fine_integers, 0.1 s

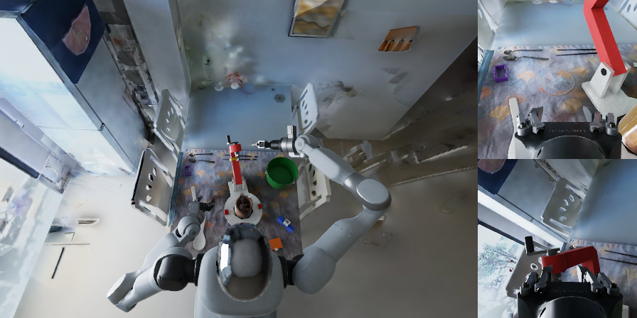R 608 -44 367, 31 78 -54, 38 -62 -68, 41. L 399 182 139, 73 -16 -66, -14 -99 8, 69. Camera -87 26 1425, 50 -1 -87, 3 -100 2
60847,-4429,36692,-21802,-2726,-5730,4110,39946,18175,13903,27482,-1485,12291,6869

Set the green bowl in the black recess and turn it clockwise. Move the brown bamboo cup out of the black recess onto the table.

59963,-6621,35511,-22374,-2240,-5810,4239,39699,17066,14317,27561,-1694,11878,6111
